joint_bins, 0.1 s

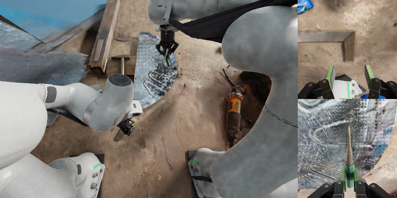R joints 3 40 15 -87 -8 104 10, 589 -136 96, -34 -7 -94, 19 -98 0, 17. L joints -29 -12 -14 -168 -11 135 -3, 164 133 64, -30 18 -94, -51 -86 0, 64. Camera 71 -1 710, 38 -3 -93, -3 -100 2

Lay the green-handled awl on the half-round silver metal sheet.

128 131 127 128 127 131 128 0 129 139 128 129 131 138 127 187
